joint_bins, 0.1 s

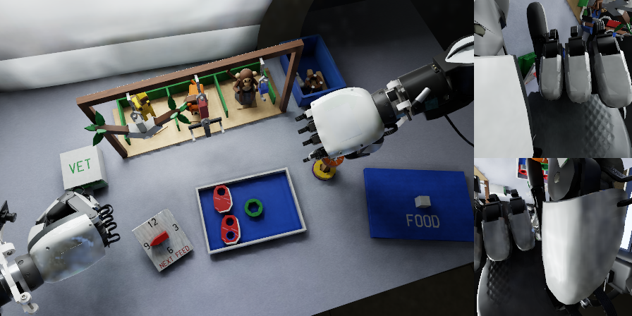R joints -31 -64 91 -94 69 -7, 416 -186 84, -20 2 -98, -9 -100 0, 36, tips 22 105 81, 26 45 88, 23 74 8, 41 72 -2, 58 70 -13. L joints 77 -50 67 33 -63 105, 415 271 74, 49 7 -87, 12 -99 -2, 29, tips 34 -100 70, 36 -49 77, 15 -76 6, 30 -74 -6, 46 -72 -18. Camera 225 27 636, 36 -7 -93, -20 -98 0

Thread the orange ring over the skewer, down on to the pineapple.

127 127 129 129 128 127 47 128 128 128 128 128 128 128 128 128 128 128 128 128 128 128 128 128 128 128 128 128 88 128 128 128 128 128 128 128 128 128 128 128 128 128 128 128
